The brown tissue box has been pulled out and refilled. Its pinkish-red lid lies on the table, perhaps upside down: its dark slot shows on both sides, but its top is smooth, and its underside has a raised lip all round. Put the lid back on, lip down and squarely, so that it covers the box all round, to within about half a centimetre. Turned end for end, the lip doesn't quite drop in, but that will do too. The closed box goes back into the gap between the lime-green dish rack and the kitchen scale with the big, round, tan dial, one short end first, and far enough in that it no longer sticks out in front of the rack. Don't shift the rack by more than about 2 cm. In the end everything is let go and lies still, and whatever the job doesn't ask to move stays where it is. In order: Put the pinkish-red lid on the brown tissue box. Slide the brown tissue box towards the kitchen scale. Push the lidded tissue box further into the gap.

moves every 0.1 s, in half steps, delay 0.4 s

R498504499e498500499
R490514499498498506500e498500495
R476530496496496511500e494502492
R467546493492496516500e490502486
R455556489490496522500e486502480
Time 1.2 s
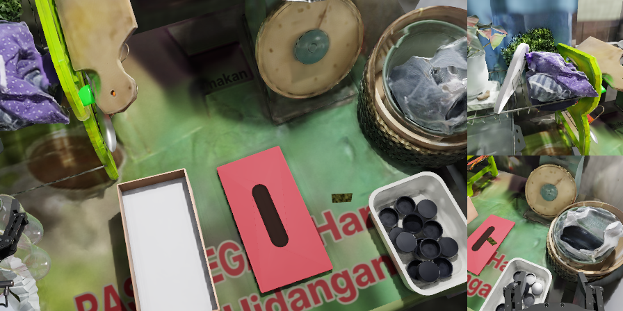C567 R608698330446557562574497567071e635693217 L412697314490526596599502510071e464724198

R446564485490496528500e483502477
R437572480488498534500e479502474
R428576475485502537500e476502471
R421576473483504543500e473500467
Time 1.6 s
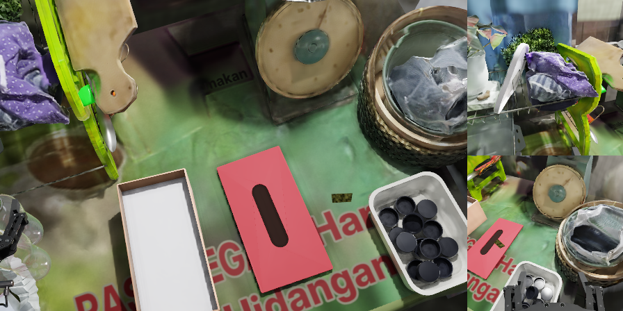C567 R603704330440554559572506569071e634693215 L412697314490526596599502510071e464724198

R418572469484508547500e471500467
R417572465481514548500e468498464
R416570460477518549500e466496463
R417568459472522550500e466496465
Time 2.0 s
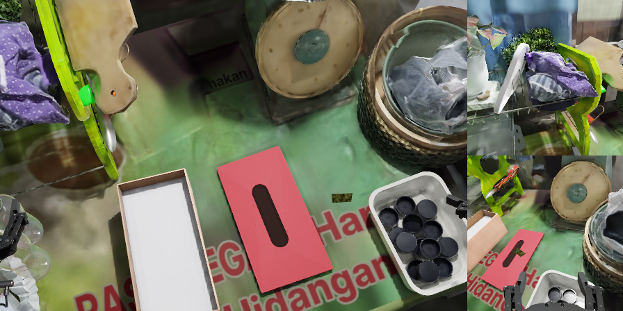C567 R589717326428541555568528568071e630694210 L412697314490526596599502510071e464724198

R418566457470526549500e466494465
R418564455468528548500e463492466
R422564452465530545500e463492466
R427562449463530540500e464490469
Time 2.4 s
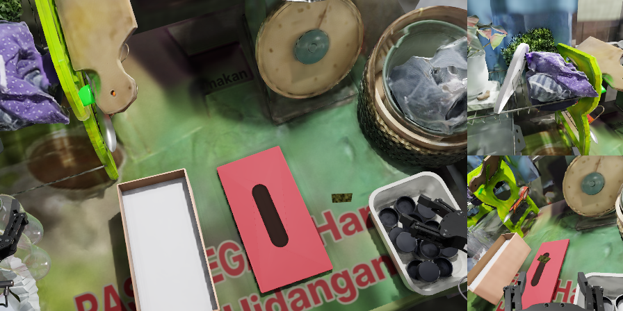C567 R573730321423522560560558556071e624694203 L412697314490526596599502510071e464724198

R429558444462528537500e466488471
R429554442460526535500e467488474
R432552440462524531500e470490477
R437544444464522526500e473490480
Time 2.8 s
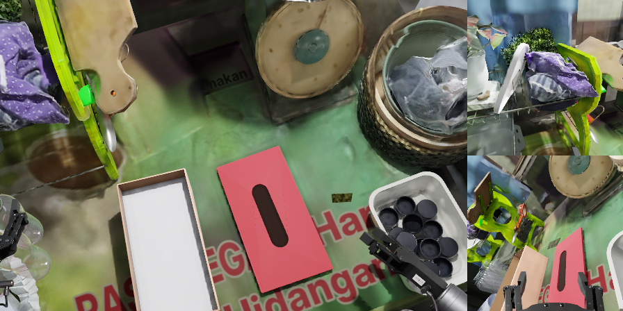C567 R557742313431512572545585528071e617693197 L412697314490526596599502510071e464724198

R444538447468518520500e476490483
R452528454475512517500e481492487
R464522464481508512500e486494491
R478514478487506508500e491496495
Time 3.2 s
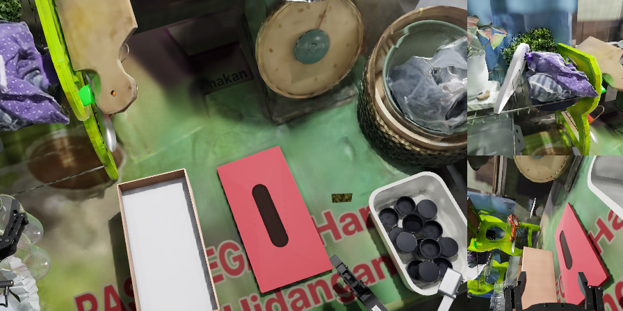C567 R544752302443518580526596497071e611691192 L412697314490526596599502510071e464724198

R491506490495502502500e497498497
R499504496
hold
hold
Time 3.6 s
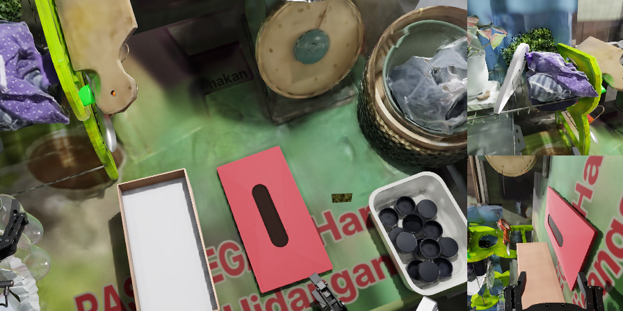C567 R536757295447525581515597480071e607690190 L412697314490526596599502510071e464724198

hold
L528500510505504493495
L559502520507510486495
L574502524508514482500
L546502514506508489500
L545502518503508491495
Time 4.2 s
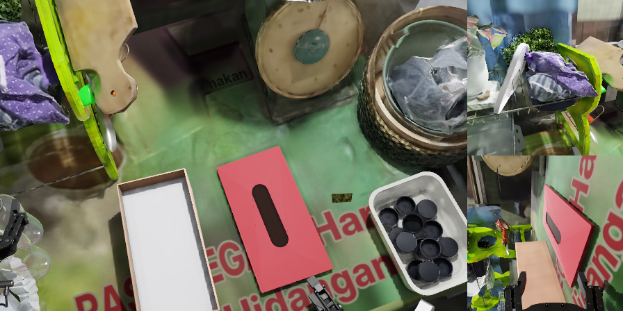C567 R535758294447525581514597479071e607690190 L413697314490526596600502510070e465724198

L559502525504510489495
L572502531505512485500
L546500520503506491500
L544500519501506490495e503500499
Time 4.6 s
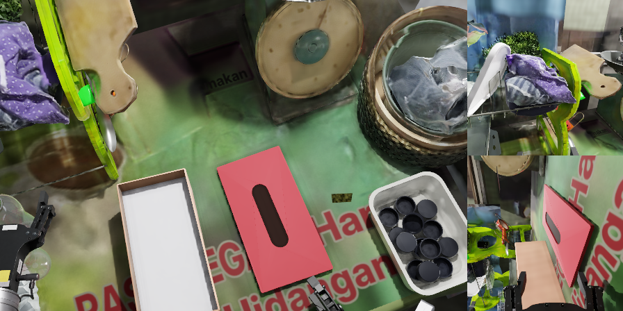C567 R535758294447526581514597479071e607689190 L424698318499522598600492503066e470725200

L557502526502508488495e501500498
L572508529500512487500
L547506518501508492500
L544506519501508492500
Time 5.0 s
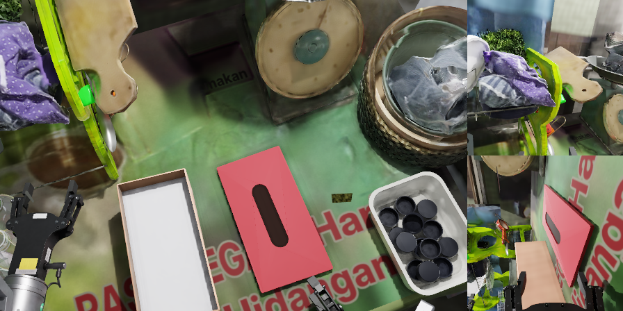C567 R535758294447526581514597479071e607689190 L434698323506519598599484497062e474726202

L557508526499508491500
L572508529498510489500e501500504
L545504518499506491500e487498495
L545512518498508495492
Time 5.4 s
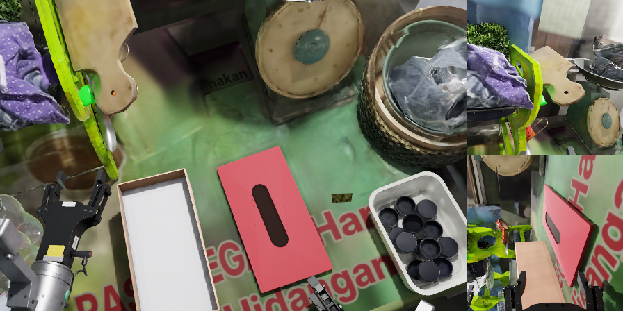C567 R535758294447526581514597479071e607689190 L445699327513518598597477491058e475726203

L556516522496508494492
L571514529495510490494
L545508518498506493500
L545510518498506495495e485500501
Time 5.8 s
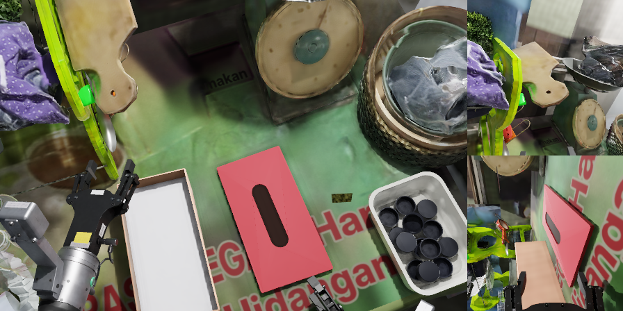C567 R535758294447526581514597479071e607689190 L455700332519518597595471487057e476726204

L556518522494508494500e480500504
L570524524491510495500
L543512515495506496500
L545514516495506496495
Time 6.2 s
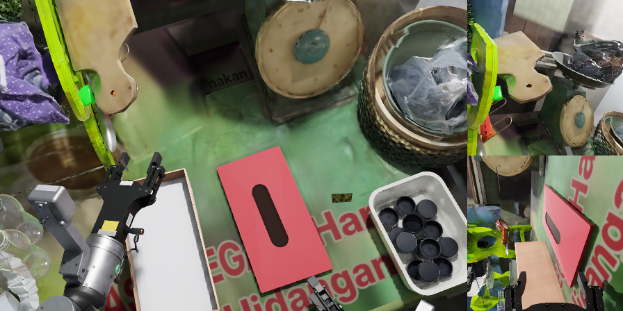C567 R535758294447526581514597479071e607689190 L466703336525519595592466483050e478726206

L554522521492506497495e487500514
L569528526491510495500e485500518
L543518515494508498500
L542520514494506500500
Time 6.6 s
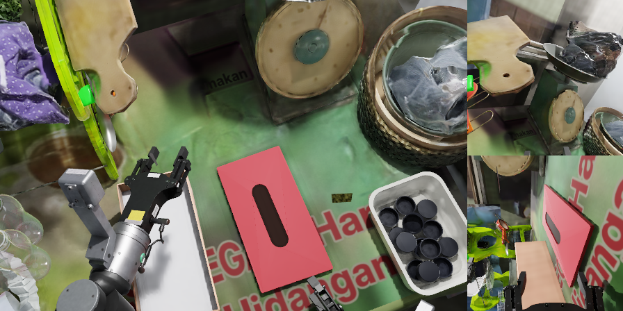C567 R535758294447526581514597479071e607689190 L476706339530522593590462480046e477727208

L550528520490506499500
L566534523488508498500e491498526
L541520516494504500500e476498515
L538526513492504504491
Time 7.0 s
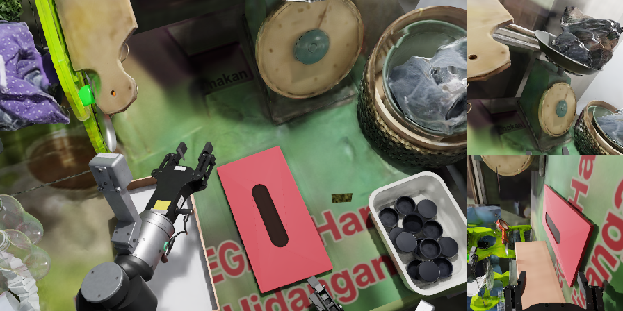C567 R535758294447526581514597479071e607689190 L486711343535526590588459478043e476727211

L545538518489506502491
L559546520485508501494e495496534
L535528514491504501500e481496523
L531532515490504505495
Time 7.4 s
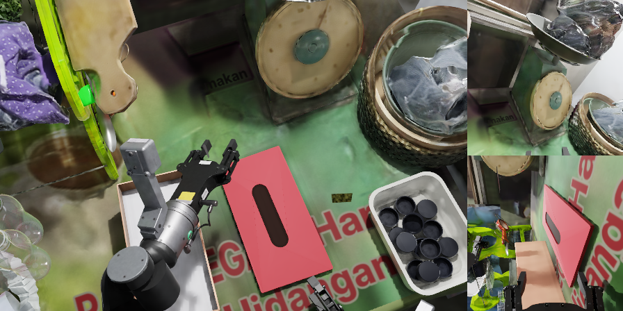C567 R535758294447526581514597479071e607689190 L496716347538532587587457478042e475726215

L534548518485504507495
L546556520483506507500
L527534514490504503500e481494525
L518540515489502507494e472492526
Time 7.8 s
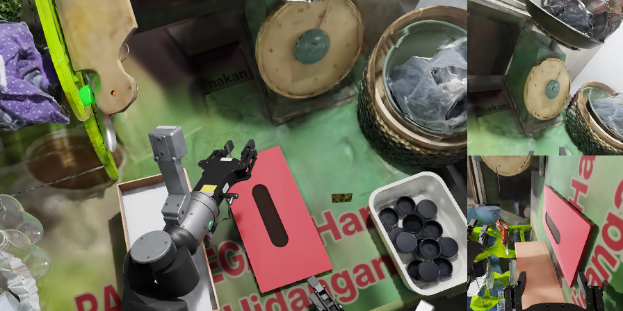C567 R535758294447526581514597479071e607689190 L504724350540539583587456478034e474726220

L512558519485502514494
L524568521483504513500
L514540513489502507500
L502542513488500511494e479488531
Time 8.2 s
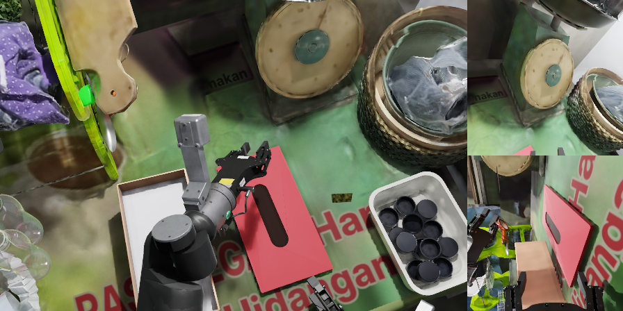C567 R535758294447526581514597479071e607689190 L510734353540549577589458481029e474725226

L493558519486498516494e473484541
L488564521485500518500
L495542515490500511500
L490530516493500508495
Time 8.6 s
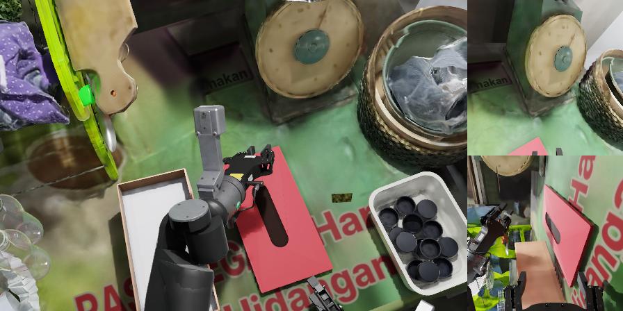C567 R535758294447526581514597479071e607689190 L513743356538559572591462483025e473723232

L487528514493500508495e479484531
L484528516492498510500e474482531
L482522515494498511500
L488516511495500507500
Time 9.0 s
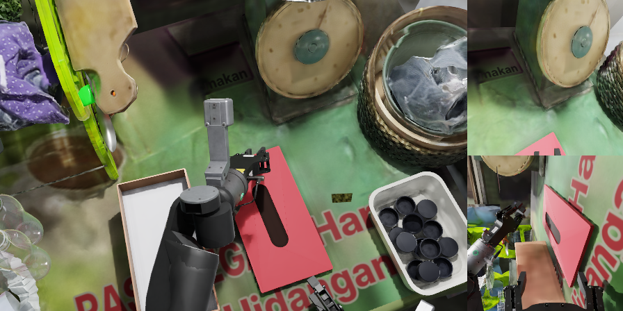C567 R535758294447526581514597479071e607689190 L511754359531568567594469487020e470720239

L491512507
L494512506497500503500e482488515
L494512506496498505500e481486519
L489512509497500508500
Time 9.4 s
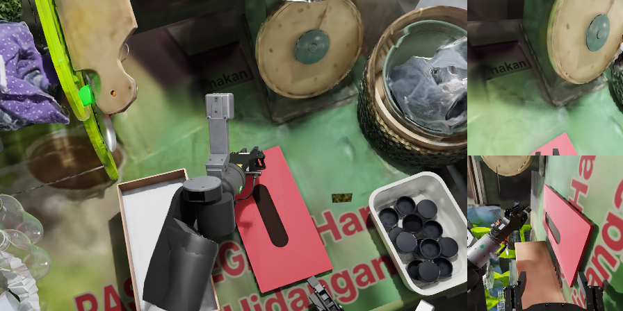C567 R535758294447526581514597479071e607689190 L509759362527572564596474489016e467718243

L491512507
L492508504
L495502502
hold
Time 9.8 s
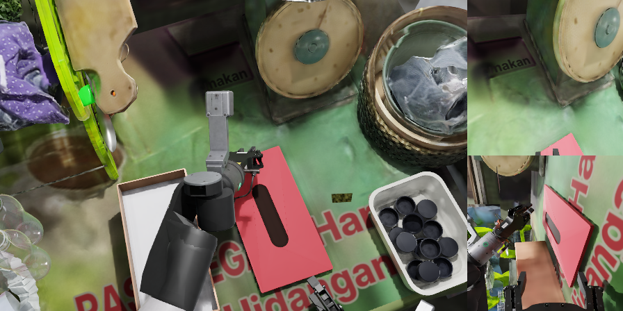C567 R535758294447526581514597479071e607689190 L508761363525575562597476490016e465716246

hold
hold
hold
L499518502
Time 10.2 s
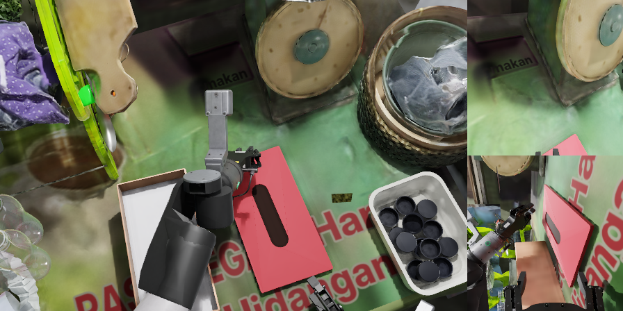C567 R535758294447526581514597479071e607689190 L506762364524575561597477490016e464715247

L499532502
L498536499
L497528501
L499518502
L499512502
L502512501e490492509
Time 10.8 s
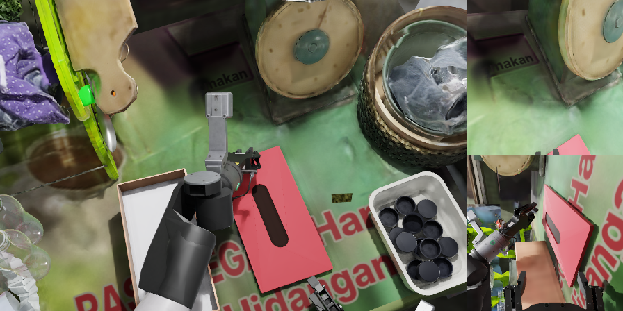C567 R535758294447526581514597479071e607689190 L506767364524575562597477490016e464715247

L500514500e489492509
L496516501
L499516497
L499514496
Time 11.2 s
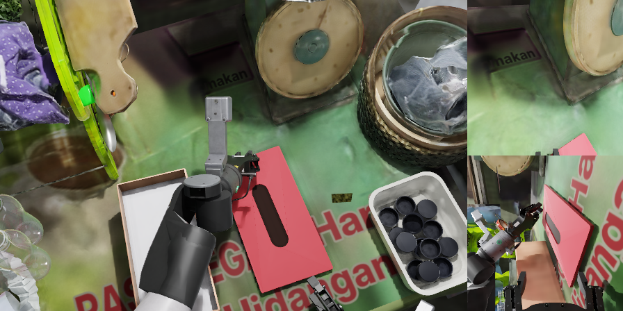C567 R535758294447526581514597479071e607689190 L507770364524575562597477490016e464715248

L499512496
L497512497
L497512497e490492509
L498512495e491492507
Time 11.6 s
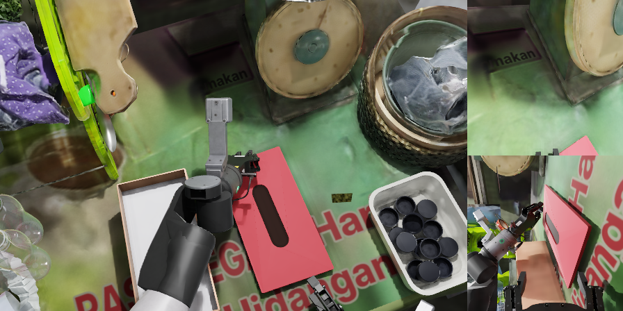C567 R535758294447526581514597479071e607689190 L506771365524574562597477490016e463714249

L496512494
L496512492
L496512492
L496512492
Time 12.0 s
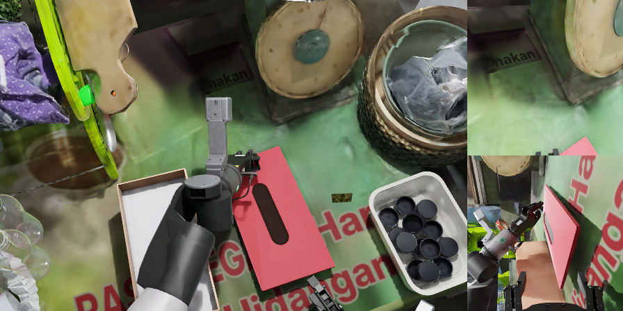C567 R535758294447526581514597479071e607689190 L507771366525574562597476490016e462713250

L496510494
L496510494
L496510492
L496510492
L496510494
L496510494
L496510494
L496510492
R496510505500502500480 L496510494
R492520510500504500480 L496510494
R492514512499502502487e522524527 L496510494
R490512511e533528533 L496510494
R486516510500498500500 L496510494
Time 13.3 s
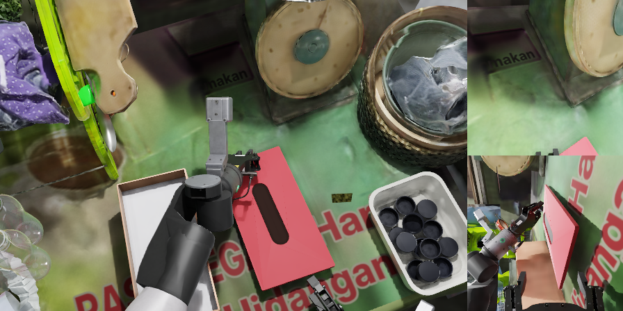C567 R535758294448526581514597479067e607690190 L507771366525574562597477490016e462713250

R489516509 L496510494
R491510514e511522523 L496510494
R490506516e518524527 L496510492
R486502516 L496510492
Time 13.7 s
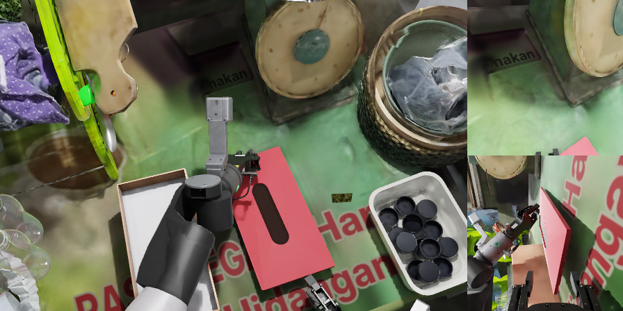C567 R534762296449526582514597478051e609694194 L507771366525574562597477490016e462713250

R487502514502500501500 L498510495
R488504515 L498510495
R490502511e510516520 L496510494
R492500510e516514522 L496510492
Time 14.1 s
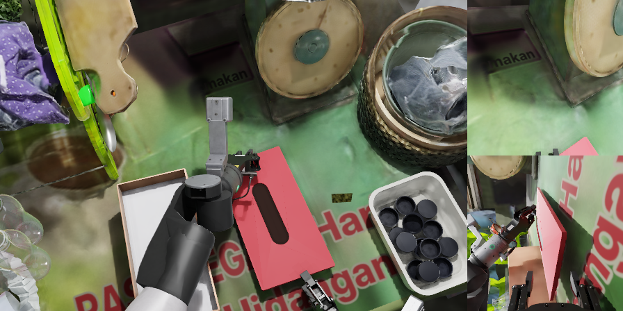C567 R533764298449526582514596477051e611698197 L507771366524574562597477490016e462713250

R490500509 L498510493
R492500510 L498510493
R492500510 L496510492
R493500508 L496510492
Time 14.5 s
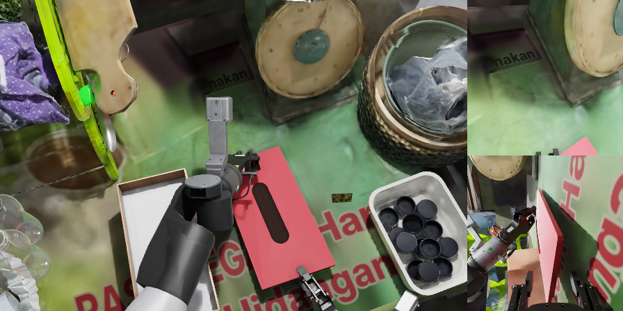C567 R531764301450526583513597478051e611700200 L507771366524574562597477490016e462713250

R493498508e510508514 L498510493
R494498506e511508517 L498510495
R494498506 L498510495
R494500506 L498510493
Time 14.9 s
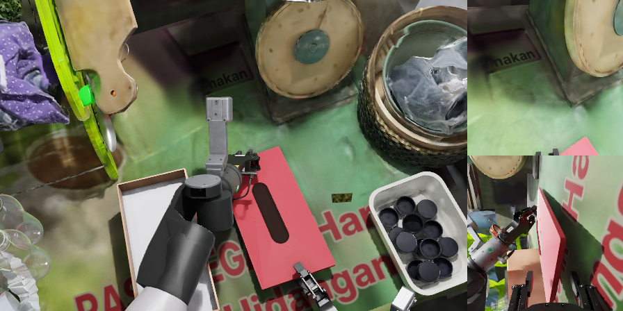C567 R530764302450526583513597478051e612702202 L507771366524574562597477490016e462713250

R494500506 L498510493
R494500506 L498510493
R495498507 L498508495
R495498507 L498508495
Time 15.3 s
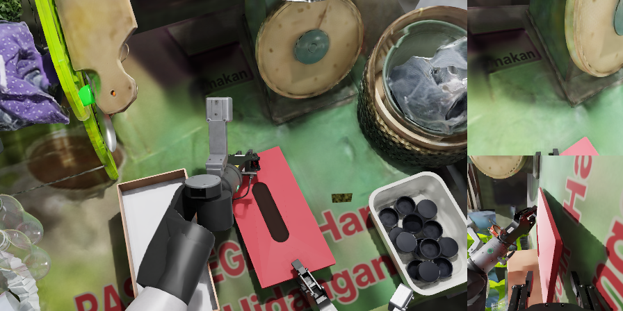C567 R530764303450526583513597478051e613703204 L507771366524574562597477490016e462713250

R494500506 L498508493
R493498508 L498508495
R494500506e506508513 L498508495
R494498504500500500460e507506511 L499506496
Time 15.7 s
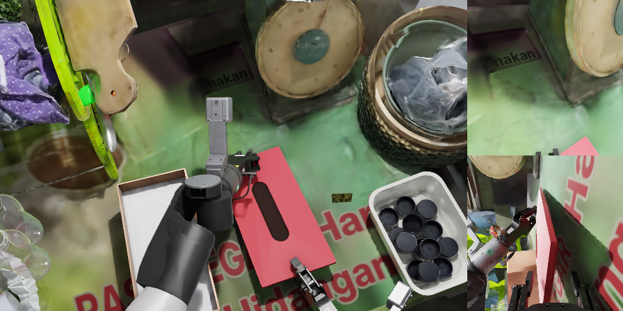C567 R529764304450526582513597478051e612704204 L507771366524574562597477490016e462713250

R497500503500500500460 L499506496
R497500501500500500461 L498508495
R498500499500500500480 L498508495
R498500499500500500484 L498508495
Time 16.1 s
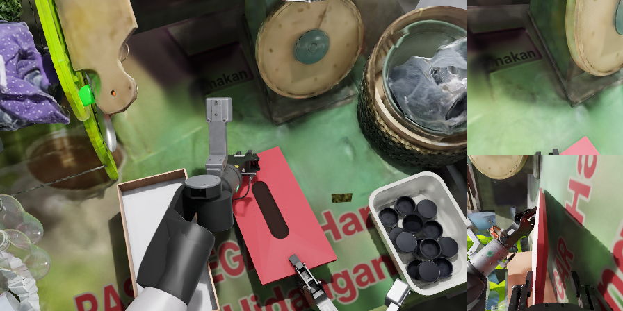C567 R528764305450526583513597478045e612705205 L506772366524574562597477490016e462713250

R498500499500500500484 L498508495
R498500499500498500484 L498508495
L498508495
L498508495
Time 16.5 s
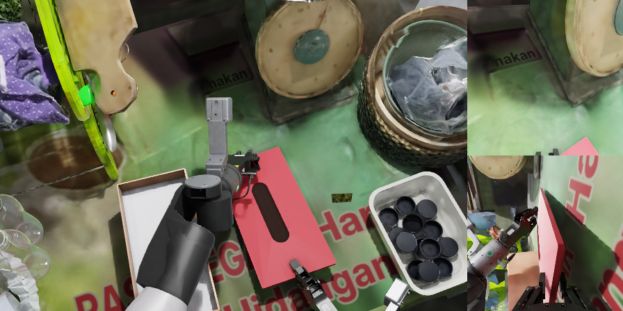C567 R528764306450526583513597478017e613705206 L506771366524574562597477490016e462713250

L498508495
L498508495
L498508495
L498508495
L498508495
L499508496
L499508496
L498508495
L498508495
L499508496
L499508496
L492466487
L487424476
L487392476502498501500
L487376483508496501500
L478390465514492503500
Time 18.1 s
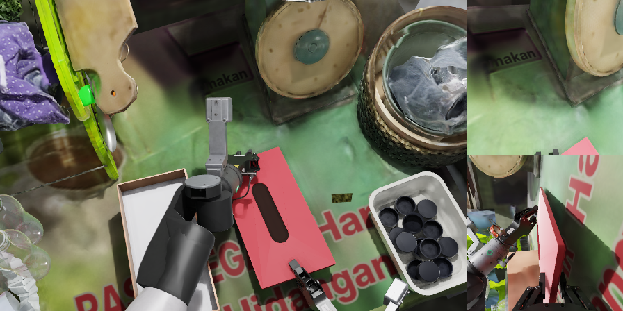C567 R528764305449526582513597478017e613705206 L506771365524575562597477490016e461713249

L465406448515486505500
L468436440515486505500e477520437
L470452445515486505500e470512439
L470464447514488509500
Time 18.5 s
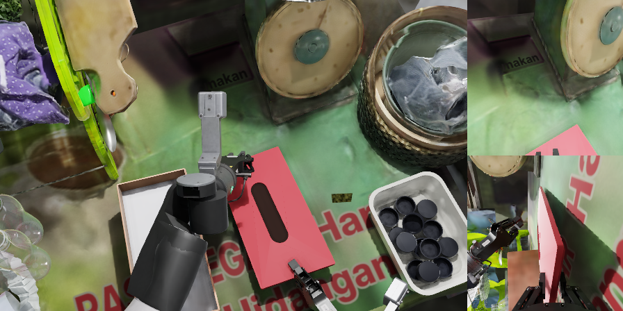C567 R528764305449526582513597478017e613705206 L501755358519577561598481493016e458715244

L472464446514488507500
L468466445514486507500
L468470446513488506500
L465474448513490505500
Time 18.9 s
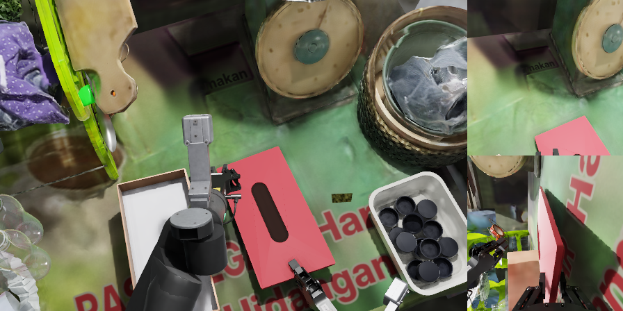C567 R528764306449526582513597478017e613705206 L493745346508572569599488502016e455719231

L459478448513490505500
L456480449511490506500
L453482452509490505508
L451484453508492503508
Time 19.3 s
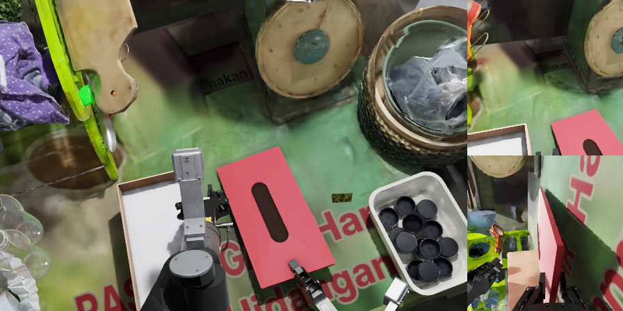C567 R528764306449525582513597478017e613705206 L486741334497567574599494510016e451720219

L451488453508492503505
L447490456508494503507
L449494457508496501506
L449492463508496503500e473462438
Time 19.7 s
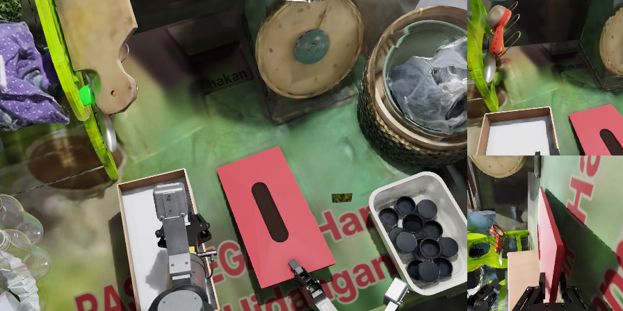C567 R528764306449525582513597478017e613705206 L477740323489563577599498516020e445717206

L470492477e488478460
L476492483504498499506
L476488485506498500506
L474488485506498500505
